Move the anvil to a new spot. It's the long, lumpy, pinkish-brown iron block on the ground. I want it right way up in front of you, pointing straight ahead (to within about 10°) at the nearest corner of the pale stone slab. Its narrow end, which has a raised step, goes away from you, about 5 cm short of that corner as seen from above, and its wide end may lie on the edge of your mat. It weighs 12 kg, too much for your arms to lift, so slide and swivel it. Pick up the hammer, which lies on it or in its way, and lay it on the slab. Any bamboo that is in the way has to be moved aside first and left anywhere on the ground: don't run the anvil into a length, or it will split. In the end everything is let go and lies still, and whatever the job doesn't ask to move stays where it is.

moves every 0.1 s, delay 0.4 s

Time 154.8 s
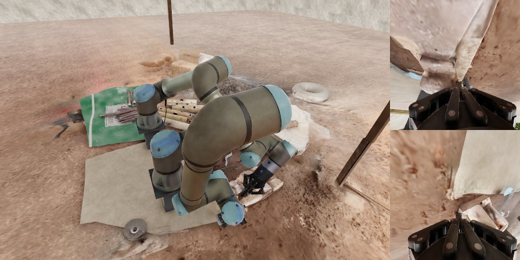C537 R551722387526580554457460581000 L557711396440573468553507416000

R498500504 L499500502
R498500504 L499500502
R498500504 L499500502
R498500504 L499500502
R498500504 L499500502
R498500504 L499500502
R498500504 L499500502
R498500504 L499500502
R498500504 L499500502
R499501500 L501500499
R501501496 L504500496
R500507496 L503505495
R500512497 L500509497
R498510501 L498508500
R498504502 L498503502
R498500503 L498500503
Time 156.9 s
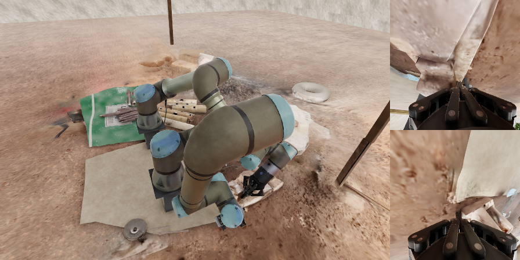C537 R551725386526580554457459581000 L557713396439573469553507415000

R496498507501502499500 L497498505
R495498508502502499500 L497497506500502500500
R495498508502503499500 L497497506500502499500
R495498508 L497498506
R495499508501502500500 L497498506500502499500
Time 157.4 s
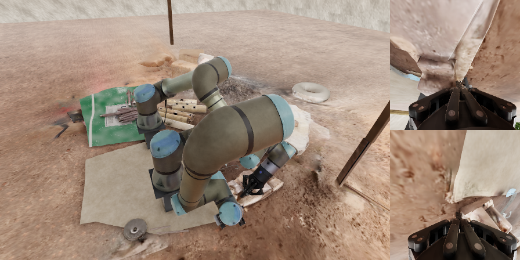C537 R551724387527581553458460581000 L556712397439573468552507415000

R495499508501502500500 L497498506
R495499509501503500500 L496499506499502499500
R495498509502503500500 L496499506
R495498509502502500500 L496499506499502499500
R495498509502502499500 L497499507
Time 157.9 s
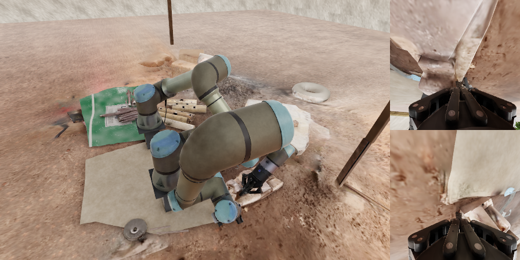C537 R549723389530580552460461583000 L555712398440574469550505414000

R495499509 L497499507500502500500
R495499509501502499500 L497499507500502500500
R495499509501502500500 L497499506
R495498509502503500500 L497499507500502499500
R500500500500500500500 L500500500500500500500
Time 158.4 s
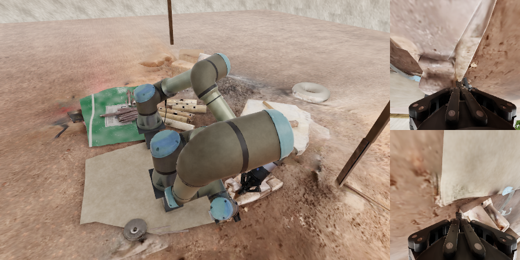C537 R548723391533579552462461584000 L554711400440574470548503412000

R500500500 L500500500
R505502492 L503501494
R503501495 L502501497
R502501495 L502501496
R501499498 L501500498
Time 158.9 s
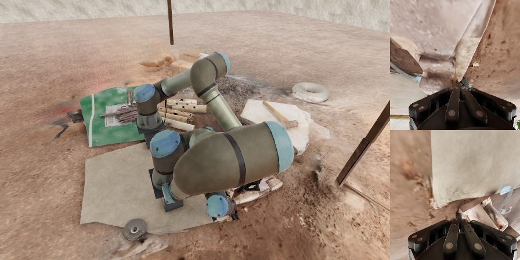C537 R547722392535579551464461585000 L553711401440574470546502411000

R501500497 L501500498
R501500498
hold
hold
hold
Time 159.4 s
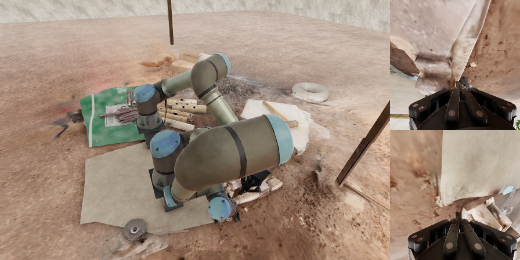C537 R548723390535579551463461585000 L554711400440574470547503412000

hold
R496505503501500501500 L498504502501501500500
R493509507502501503500 L496508503502502501500
R493508507502501503500 L497507504
R496503505 L498503503
R498499503 L499499503
R498499504 L499499504
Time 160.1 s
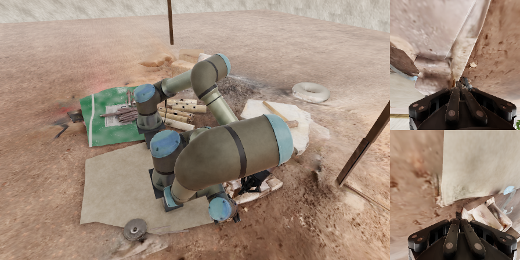C537 R548723390534579551464461584000 L554712400439574471546503411000

R498499504 L500498504
R499498504 L500498504
R498498505 L499498504
R497498505 L498498505499500500500
R496498506501501502500 L498498506499501499500
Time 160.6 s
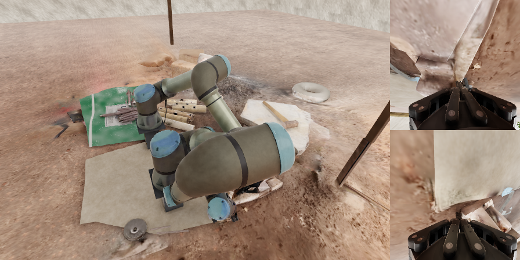C537 R546725392533579552465459584000 L553713401438574473545505411000

R495498507501501503500 L497498507
R495498508501501504500 L497498507500502499500
R496498507501500503500 L497498506
R496498507501501503500 L497498506499502500500
R496498508501501503500 L497499507
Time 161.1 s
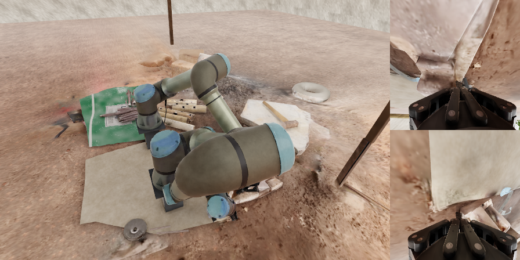C537 R546724393533579552466459585000 L552713402439574472545503411000

R495498508501501503500 L497499507499502500500
R495499508502501503500 L497499507
R495498507501501503500 L497499507499502499500
R496499508501501503500 L497499507
R496498508501500503500 L497499507499502499500
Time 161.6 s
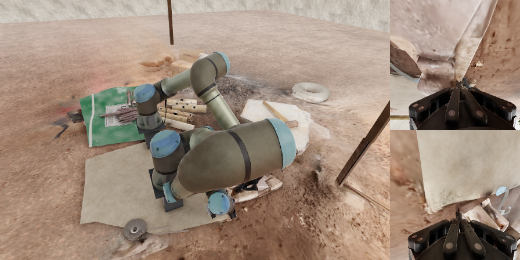C537 R544723395530580551469457585000 L551712404439574472543501410000

R496499507502501503500 L497499507
R495498508502501503500 L496499507499502500500
R495499507501501503500 L497499507
R495499508 L497500507499501500500
R496499508501501503500 L497500508499501500500
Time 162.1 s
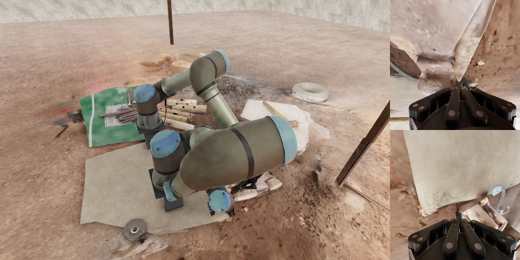C537 R543723397528581552472455585000 L550712405439574472541499409000

R496498507502501503500 L497500507
R497498507502501503500 L497500507
R497499505 L498500505
R498500503 L498500504
R498500503 L499500503
